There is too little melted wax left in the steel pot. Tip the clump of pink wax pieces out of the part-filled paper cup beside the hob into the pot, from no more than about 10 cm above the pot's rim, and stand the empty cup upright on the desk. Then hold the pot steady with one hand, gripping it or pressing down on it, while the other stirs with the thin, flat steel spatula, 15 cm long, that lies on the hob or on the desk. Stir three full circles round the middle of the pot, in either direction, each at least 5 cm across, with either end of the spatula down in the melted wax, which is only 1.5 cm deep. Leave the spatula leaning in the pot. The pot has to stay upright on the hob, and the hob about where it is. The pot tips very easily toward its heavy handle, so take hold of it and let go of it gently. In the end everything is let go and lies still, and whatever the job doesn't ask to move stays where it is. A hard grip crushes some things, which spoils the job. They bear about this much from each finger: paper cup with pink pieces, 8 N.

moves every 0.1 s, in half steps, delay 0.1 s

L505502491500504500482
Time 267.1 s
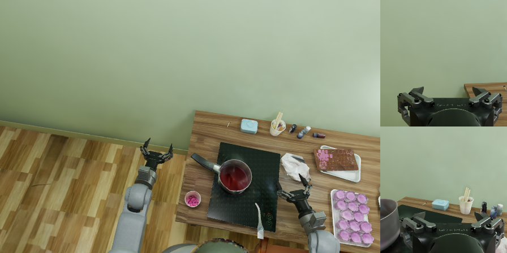C561 R606775343482526595598501518102e598749183 L469777384521525594597503478102e435769225

L510506484500506500482
L517514467498512501487e442476482
L524516453496520502500e426468476
L528522444497524504500
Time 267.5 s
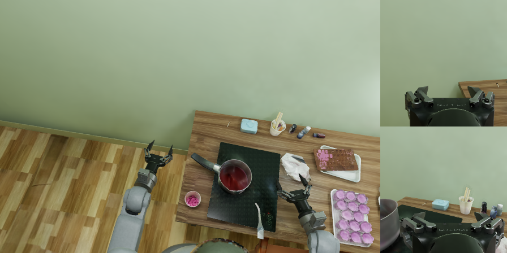C561 R606775343482526595598501518102e598749183 L472778379527526593596502471085e430766222

L532520442498522501500
L529522441496522502500
L529520441497524504500
L529520441497524504500
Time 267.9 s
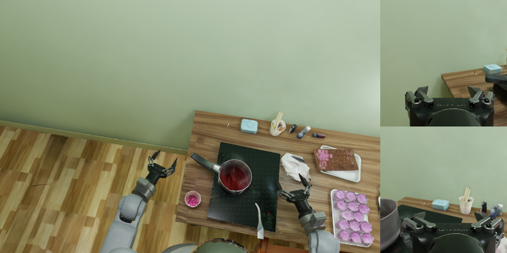C561 R606775343482526595598501518102e598749183 L479783367543528586589503455085e420760216

L529522441496522502500
L529520441498522501500
L531520440496524502500
L531524440496524502500
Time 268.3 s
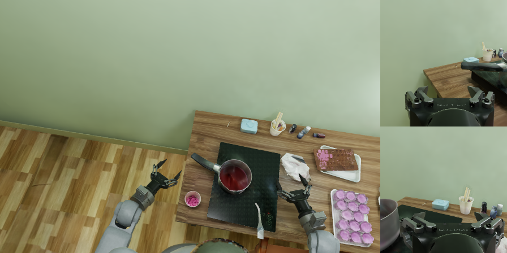C561 R606775343482526595598501518102e598749183 L485786356556530577580504440085e413754213

L531522440496524502500
L530526438496524502500
L531524440496522502500
L530528438496522502500
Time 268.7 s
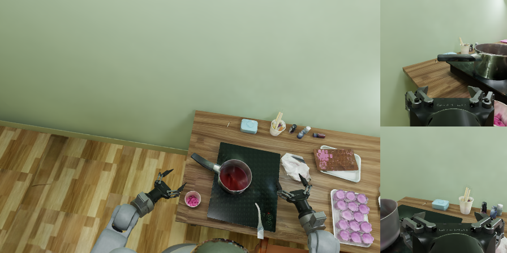C561 R606775343482526595598501518102e598749183 L492790344568532566569503427085e406749212

L531526440497524504500
L528526444497522504500
L525520450496520502500
L518518460496516502500
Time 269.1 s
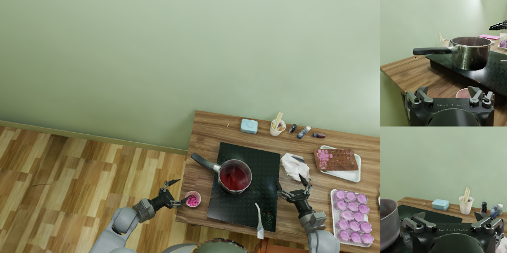C561 R606775343482526595598501518102e598749183 L498795332577534554556503417085e402746213

L515514471499512503500
L514512473499510503500
L511508477498508501500
L509508482500508500500
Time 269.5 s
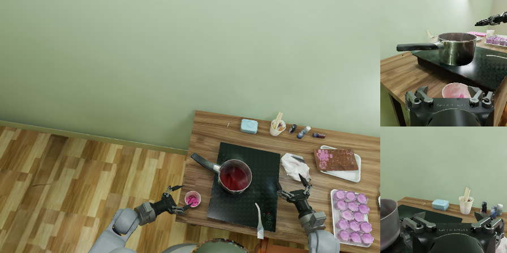C561 R606775343482526595598501518102e598749183 L501797326581536546549502413085e400745214

L507508483500506500500
L504506489498504501500
L505506488498504501500
L507506488500506500500
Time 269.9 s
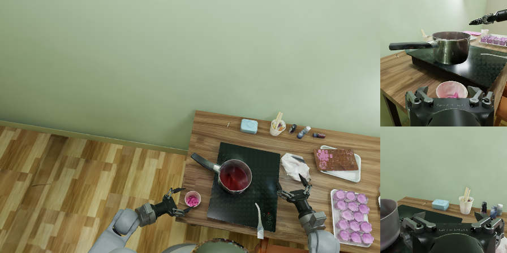C561 R606775343482526595598501518102e598749183 L502798323583536543546501411085e399744215

L507504488501506502500
L503504492
L503502496
hold
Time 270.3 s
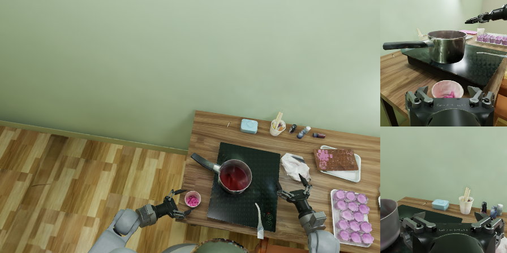C561 R606775343482526595598501518102e598749183 L504799322584536541543502410085e399744215

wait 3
L502512504500500500495
L505522506500500500495
L511538508500500500495
L515548508500500500495
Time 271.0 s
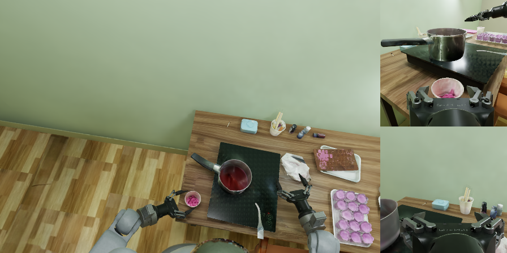C561 R606775343482526595598501518102e598749183 L505802322584536541543502410080e400746216

L512544507499500498495
L510534506499500498495
L504518503500500500495
L503506501500500500495
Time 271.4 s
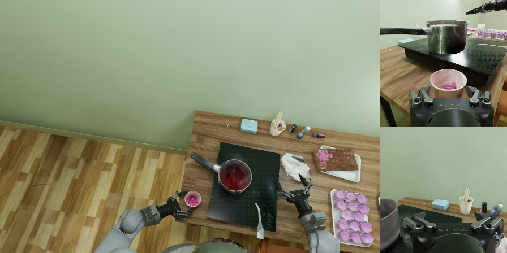C561 R606775343482526595598501518102e598749183 L507810323584536540543502410074e403749218

L501500502500500500495
L501500502500500500495
L500498500500500500495
L500498500500500500495
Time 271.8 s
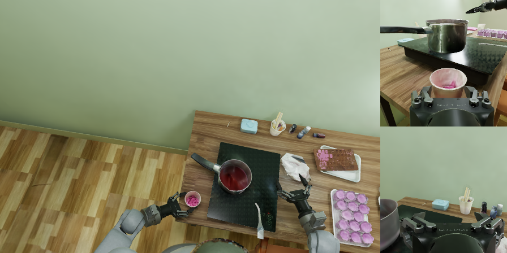C561 R606775343482526595598501518102e598749183 L507810323584536540543502410068e403750218

hold
hold
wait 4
L500482500
L500464500
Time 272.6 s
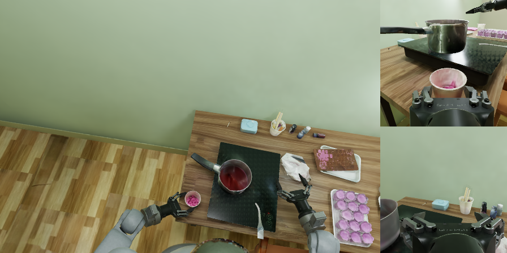C561 R606775343482526595598501518102e598749183 L507809323584536540543502410066e403749218

L500432500
L502412499
L504418500
L504438500
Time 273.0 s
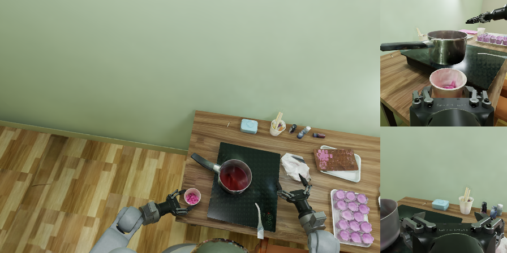C561 R606775343482526595598501518102e598749183 L507797323584537540543501410066e400746217

L502470499
L502488499
hold
hold
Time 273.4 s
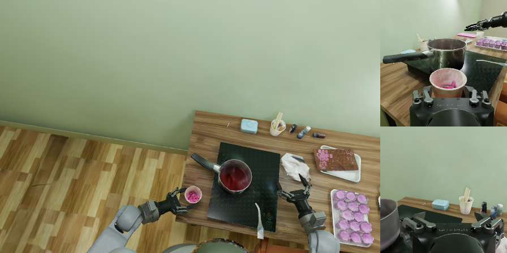C561 R606775343482526595598501518102e598749183 L507791323584536540543502410066e399745217

hold
L506486504504500500500
L513472509510500502500
L529442519521502506500
L543416528530502507500
L553400532537504507500
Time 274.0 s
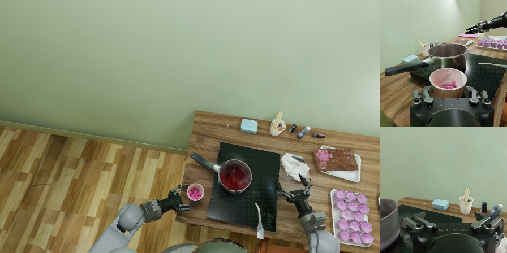C561 R606775343482526595598501518102e598749183 L510784326583535544542512410066e399746219

L556400533537504507500
L557422534536504505500
L559446534534504506500
L538474519520502504500
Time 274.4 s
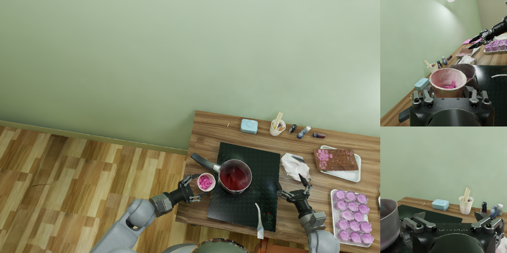C561 R606775343482526595598501518102e598749183 L521767334582527550539538416066e401751226

L538488524521502503500
L551498535529502506500
L562500541532502506500
L561502539533504508500
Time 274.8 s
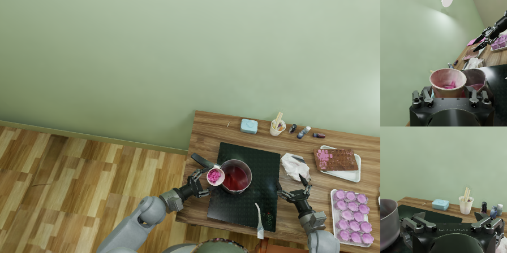C561 R606775343482526595598501518102e598749183 L530764340582521554536555424066e407757234

L559502538530504507500
L551502535528502506500
L538502524520502504500
L531504518515502504500
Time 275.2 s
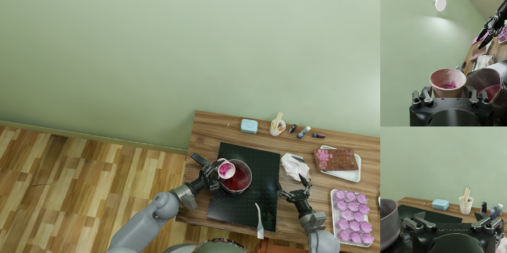C561 R606775343482526595598501518102e598749183 L541763347582513556532571437066e414763242

L527502518515500504500
L526500516513500503500
L521500512510502502500
L517500512510502502500
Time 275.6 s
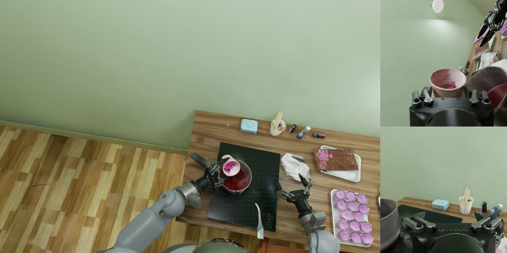C561 R606775343482526595598501518102e598749183 L545763350582510557529578444066e417765246

L513500509507500501500
L514500506505500502500
L514498506507502501500
L513498509507502501500
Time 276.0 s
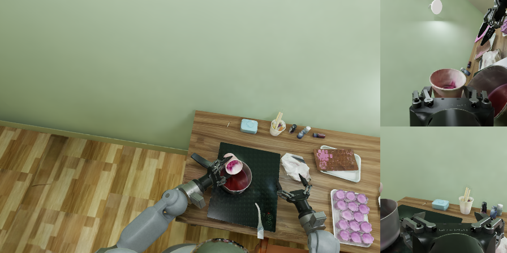C561 R606775343482526595598501518102e598749183 L548763352582508557528581448066e419766248

L511502508
L508498503
L504498500
L503498501
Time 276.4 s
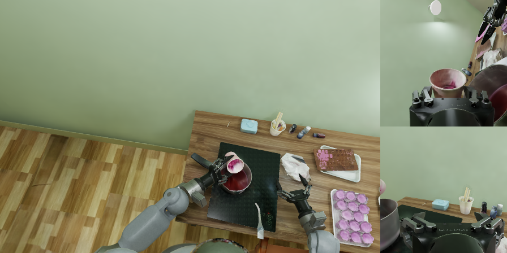C561 R606775343482526595598501518102e598749183 L549763353582507556528582450066e420766250

L503498501
L503498501
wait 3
L500500500530502521500
L500500500561506542500
L501500497577510553500
L501500497586510558500
L501502497588510561500
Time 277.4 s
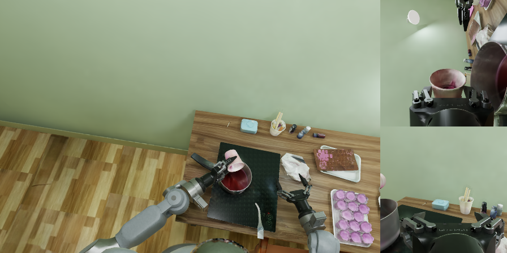C561 R606775343482526595598501518102e598749183 L550762353583506556497600493066e414763257

L501504497586510562500
L500502500588510561500
L499504498588510561500
L497506499576508554500
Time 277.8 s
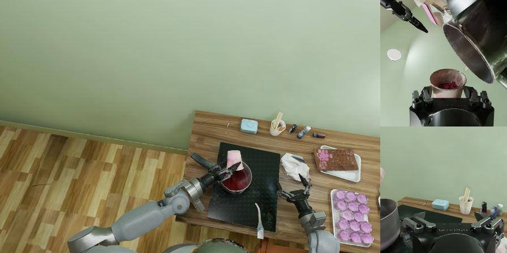C561 R606775343482526595598501518102e598749183 L551761352583508555457571556066e408757267

L498504501565506546500
L498504501535502525500
L498504501508500507500
L498502501
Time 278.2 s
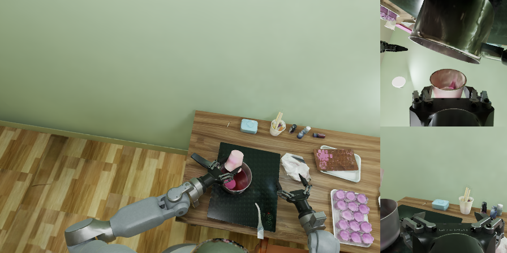C561 R606775343482526595598501518102e598749183 L552762351583509555446533577066e405753273

L496502502
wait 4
L500500500473498482500
L500500500447494464500
L500496500431492449500
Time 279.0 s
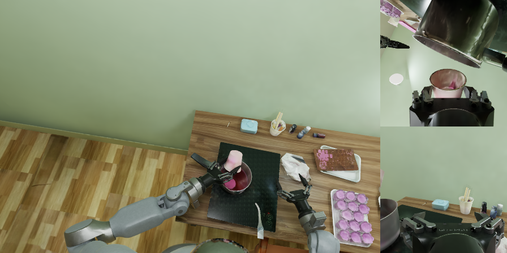C561 R606775343482526595598501518102e598749183 L551762351583510554448548571066e406754272

L502494499421492443500
L499496503415490441500
L500494500415490441500
L500496500417490440500
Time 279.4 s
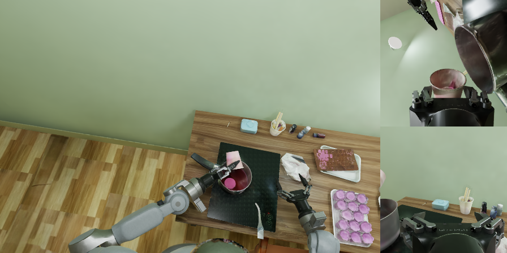C561 R606775343482526595598501518102e598749183 L550763352583508555476594523066e410759263

L499496503415490441500
L499498503415490441500
L498496501417490440500
L491498495447494466500
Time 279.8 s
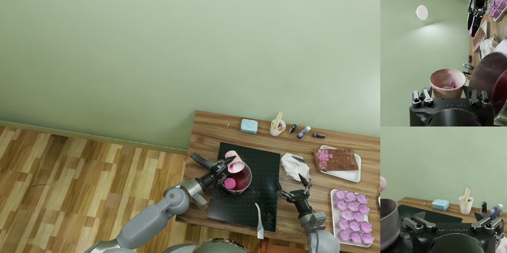C561 R606775343482526595598501518102e598749183 L550763353583507556519590461066e417765253

L479500493478496491500
L463496480479498494500
L453500467471498492500
L445498465470496493500
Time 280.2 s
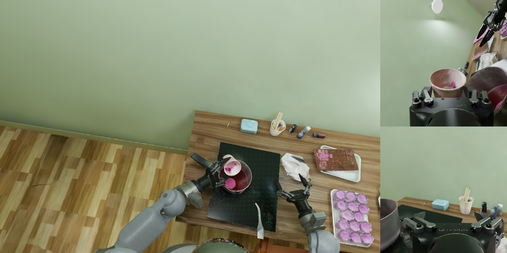C561 R606775343482526595598501518102e598749183 L545764350582511556530575441066e417765246

L445496460467498492500
L442496459466498490500
L441496462467496492500
L441498462465496493500
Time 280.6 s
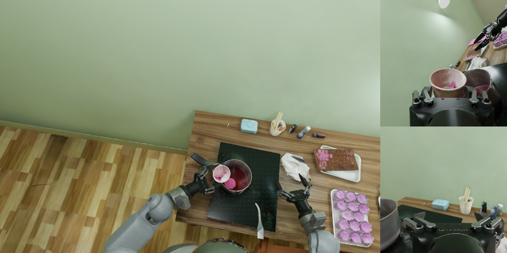C561 R606775343482526595598501518102e598749183 L533766342582520554535556425066e409759237

L441496462467498492500
L444502463467498492500
L445506465468498494500
L452522470472498494500
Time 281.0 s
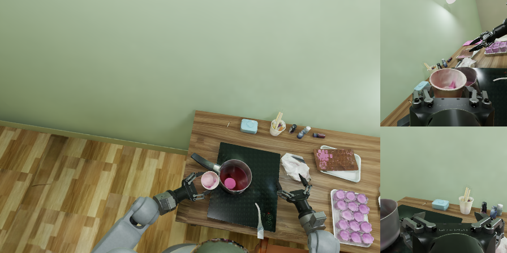C561 R606775343482526595598501518102e598749183 L522767334583528548539533414066e402752228

L459536476478498495500
L465554479480498496500
L469562482483498497500
L470568484483498497500
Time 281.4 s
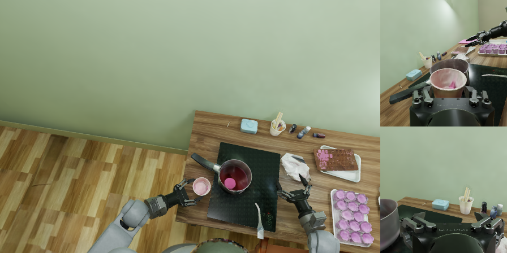C561 R606775343482526595598501518102e598749183 L514775328584532544541517410066e399747222

L470568484483498497500
L472568485483498497500
L472570485485498496500
L479570490489498496500
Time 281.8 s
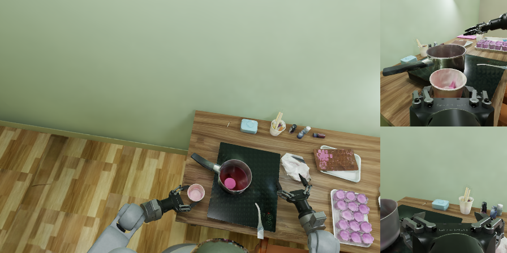C561 R606775343482526595598501518102e598749183 L509788325584535541542506409066e399745218

L488570493491498500500
L496546495
L498534501
L501534502
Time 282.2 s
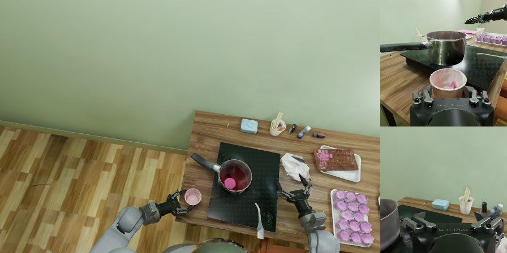C561 R606775343482526595598501518102e598749183 L507799323584537540543502410066e400746218

L500538500
L498528501
L498522501
L501518502
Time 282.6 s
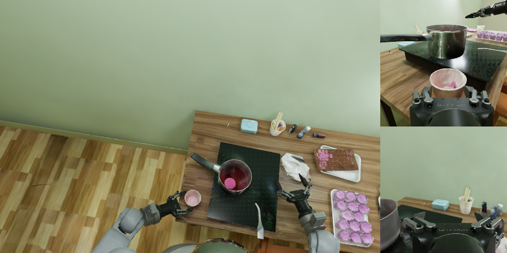C561 R606775343482526595598501518102e598749183 L507805323584537540543502410066e401748218

L503516501
L503514501
L500514500
L500512500
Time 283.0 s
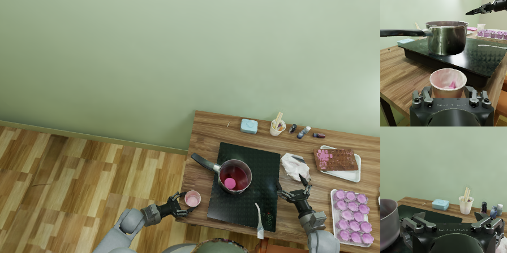C561 R606775343482526595598501518102e598749183 L507808323584537540543502410066e402749218

L501510502
L503506501
hold
hold
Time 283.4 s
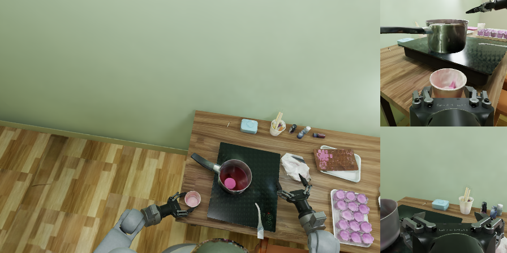C561 R606775343482526595598501518102e598749183 L507810323584537540543502410066e402749219

hold
R497498495501496497460 L500502500500500500521
R495496489499490494460 L500502500500500500521
R489494477500482487460 L501482502500500500515
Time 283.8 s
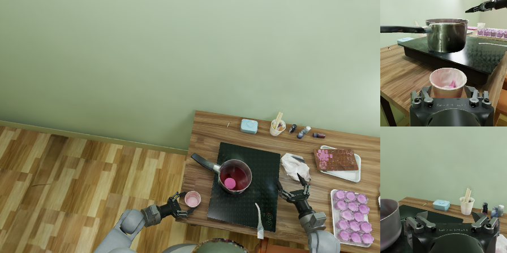C561 R605775342480526595598500520083e599748183 L507810323584537540543502410076e402749219

R484488468500474482473 L501464502
R484490463499472480485 L500440504502502499500
R487488464501472479493 L501428506501506502500
R490494476500480487500 L502442508
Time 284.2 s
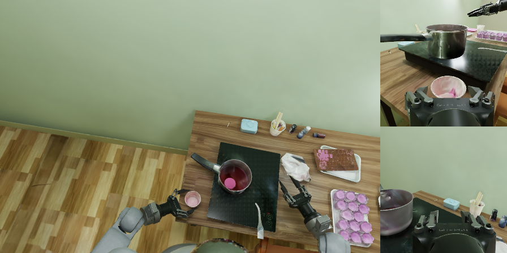C561 R601772336467528590592488538047e606742180 L507803323584538539542501409086e401748220

R491494473499480485500 L504448518504510503500
R484490463499472480500 L504450527502518508500
R482486460500468478500 L502446541503522512500
R481486461500468478500 L504450540503524512500
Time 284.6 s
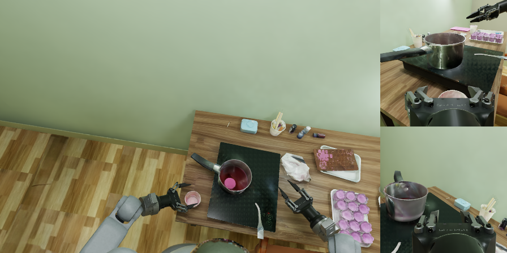C561 R598770330455533583581478554046e612735179 L507793327586541531532503405086e397747229

R481486461500468478500 L505456538503524510500
R481484461502468477500 L504458540503524512500
R481484461502468477500 L504460540502524513500
R479486461500468478500 L502458541502522513500
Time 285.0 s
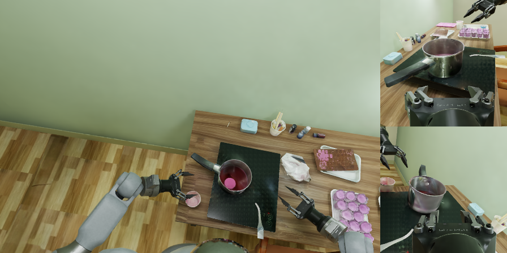C561 R594767321442540571562465570046e619728180 L509784335586548516514507401086e394748249

R480490463500468478500 L501460542502522513500
R481492465500468478500 L501460542502524513500
R485502469500468478500 L501464542502524513500
R487512473502466477500 L501468542502522513500
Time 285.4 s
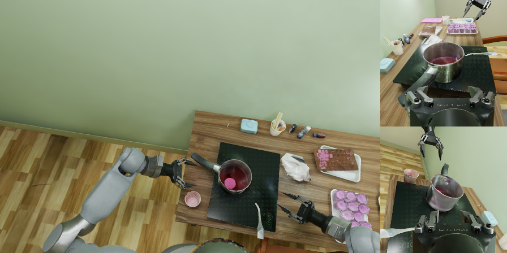C561 R589766313435550557539457582046e625722182 L510776342583556501496508400086e396745270

R489520477501466479500 L502482539502522513500e514460596
R492522479501468479500 L503492538502522513500e514452591
R492524479500468478500 L499504534500524513500
R489524478500468478500 L500508536501524511500
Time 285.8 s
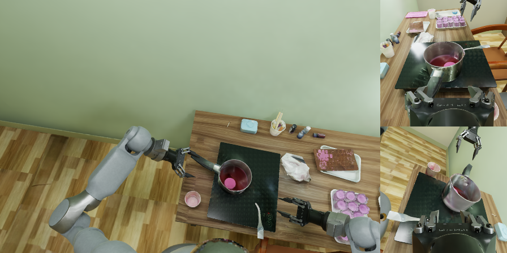C561 R587770308432560541511453587046e632718188 L511772349577563488478508403086e400738289

R489522478500468478500 L502512535501522511500e529460573
R487522478501466479500 L500512536500522513500e527450574
R487522478501466479500 L499510534500522513500
R487524478500468478500 L502512535502522513500
